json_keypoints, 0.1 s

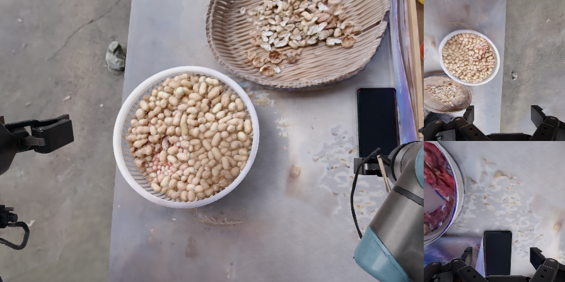R 375 -253 129, 21 0 -98, 1 100 0, 88. L 372 268 426, 48 -1 -88, -1 100 -2, 88. Camera 197 -59 1021, 24 14 -96, 3 -99 -14
{"right": {"points": [350.0, -253.3, 246.4, 375.0, -306.8, 128.9, 375.9, -199.2, 129.4]}, "left": {"points": [314.5, 269.3, 531.6, 371.8, 321.7, 425.4, 372.5, 214.1, 427.2]}}

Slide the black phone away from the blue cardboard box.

{"right": {"points": [352.9, -253.7, 238.0, 377.8, -307.2, 120.4, 378.7, -199.6, 120.9]}}
